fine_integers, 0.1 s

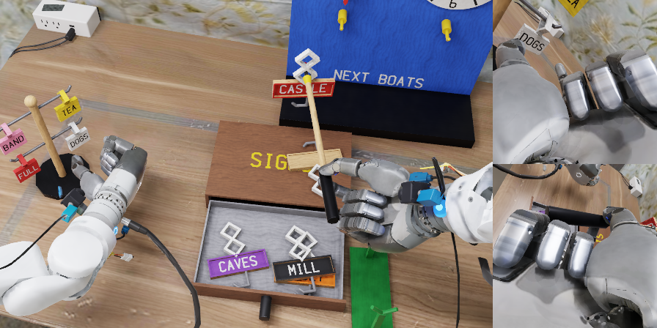R 506 -30 253, 26 96 -8, 6 7 100, 12, tips -39 -149 230, -39 -171 232, -15 -140 134, 6 -140 130, 26 -146 123. L 605 382 84, 59 81 0, 81 -59 -2, 51, tips -47 141 226, -46 204 228, -16 156 126, 5 157 121, 24 162 112. Camera 36 -18 883, 59 12 -80, 20 -98 0
50561,-2988,25309,3349,21789,20195,1207,-3869,-14922,23025,-3888,-17100,23171,-1494,-13995,13389,601,-14031,13007,2558,-14552,12260,60456,38243,8373,-16612,-8186,-16436,5127,-4650,14059,22640,-4635,20370,22757,-1599,15596,12613,485,15672,12125,2386,16210,11209

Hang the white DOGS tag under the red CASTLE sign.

50558,-2990,25295,3347,21785,20201,0,-3915,-14835,23068,-3874,-17053,23156,-1495,-13996,13388,604,-14022,13017,2558,-14553,12259,60463,38451,7756,-16599,-8329,-16504,5341,-4630,14108,22636,-4609,20299,22753,-1599,15596,12613,487,15670,12129,2386,16210,11209
